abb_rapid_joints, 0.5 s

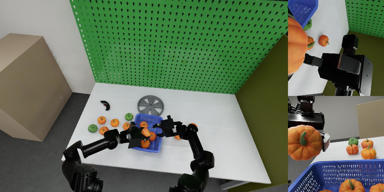R joints -43 -33 43 -61 -158 82 -38, 433 -76 252, -12 93 -34, -11 -35 -93, 108. L joints -34 47 -62 -110 65 12 -8, 429 -38 228, 35 -90 -25, -87 -41 26, 80. Camera -78 -29 1280, 64 4 -76, 10 -99 3
T_ROB_R: MoveAbsJ [-43.3,-32.7,42.8,-60.8,-158.5,82.5,-37.7], vmax, fine, tool0;
T_ROB_R: g_MoveTo 107.5;
T_ROB_L: MoveAbsJ [-33.6,46.6,-62.5,-110.0,64.6,12.0,-7.7], vmax, fine, tool0;
T_ROB_L: g_MoveTo 79.9;

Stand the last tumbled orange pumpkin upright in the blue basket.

T_ROB_R: MoveAbsJ [-43.7,-33.0,43.7,-60.9,-157.9,82.2,-36.1], vmax, fine, tool0;
T_ROB_R: g_MoveTo 108.0;
T_ROB_L: MoveAbsJ [-33.5,45.5,-61.3,-109.5,63.5,13.2,-8.8], vmax, fine, tool0;
T_ROB_L: g_MoveTo 39.3;
